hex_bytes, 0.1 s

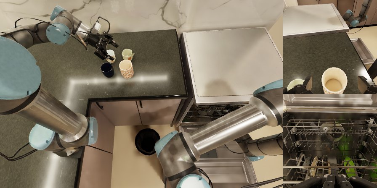R 561 1070 398, 0 81 59, -100 1 -2, 0. L -185 617 562, 69 72 -12, -17 0 -98, 88. Camera 1662, -6 89 44, 100 7 0

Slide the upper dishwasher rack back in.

8017FF7E5800800800FEE800800800800800800002
